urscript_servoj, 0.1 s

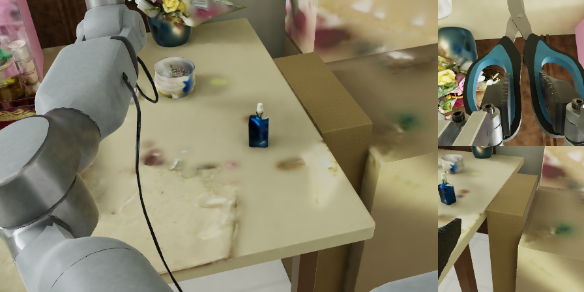R joints -99 63 74 134 40 -31 -25, 423 -338 218, 94 23 -24, 24 -97 3, 100. L joints -18 -70 45 -37 96 -28 21, 923 245 188, 88 3 -48, -3 100 1, 24. Camera -58 227 696, 75 -15 -64, -24 -97 -5
servoj([-1.7344, 1.1010, 1.2864, 2.3375, 0.6912, -0.5329, -0.4424]) # right
rq_move(0) # right
servoj([-0.3163, -1.2223, 0.7792, -0.6544, 1.6693, -0.4852, 0.3593]) # left
rq_move(195) # left

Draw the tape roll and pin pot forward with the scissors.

servoj([-0.3218, -1.2224, 0.7771, -0.6512, 1.6696, -0.4827, 0.3602]) # left
rq_move(255) # left
